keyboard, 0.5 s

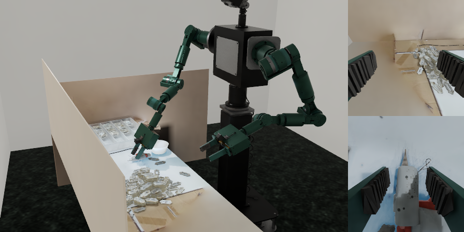R -212 877 1779, -50 84 -22, -52 -9 85, 47. L 141 653 1340, -87 38 -32, -35 -3 94, 80. Camera 916, 0 34 94, 100 0 0

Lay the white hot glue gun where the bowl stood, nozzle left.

R> f5
